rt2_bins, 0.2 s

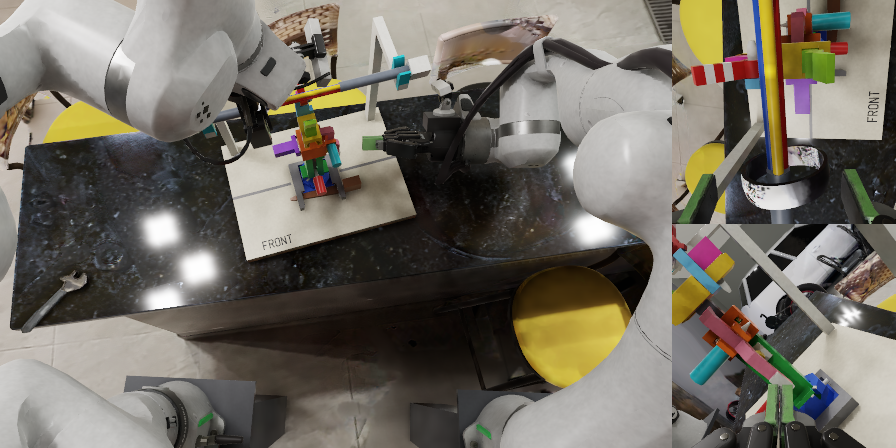R 512 -33 117, -5 100 0, 71 4 -71, 0. L 461 145 304, 19 0 -98, -94 -28 -19, 82. Camera 75 5 917, 32 2 -95, 4 -100 -1

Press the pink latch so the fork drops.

0 128 128 128 128 128 128 255 128 128 128 128 128 127 13
